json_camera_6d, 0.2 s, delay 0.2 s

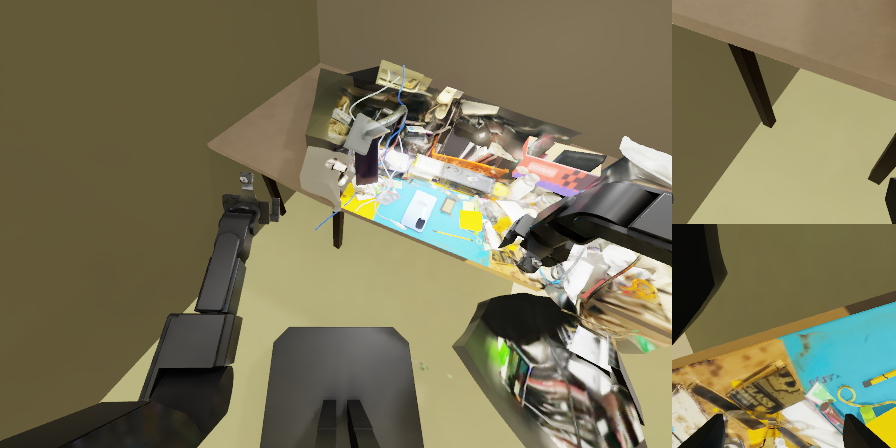R 443 71 531, -1 51 86, -71 -61 35, 55. L -234 -71 640, -7 -45 89, 99 7 12, 99. Base. Camera 597, 0 -50 -86
{"right": {"position": [0.443, 0.071, 0.531], "rotation": [-0.705, 0.608, -0.364, -0.709, -0.611, 0.352], "gripper": 0.055}, "left": {"position": [-0.234, -0.071, 0.640], "rotation": [0.117, -0.892, -0.436, 0.991, 0.073, 0.116], "gripper": 0.099}, "base": [0.000, 0.000, 0.000]}

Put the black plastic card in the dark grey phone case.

{"right": {"position": [0.443, 0.071, 0.531], "rotation": [-0.706, 0.608, -0.365, -0.709, -0.612, 0.352], "gripper": 0.055}, "left": {"position": [-0.234, -0.071, 0.640], "rotation": [0.117, -0.892, -0.436, 0.991, 0.073, 0.116], "gripper": 0.099}, "base": [0.018, -0.006, 0.027]}
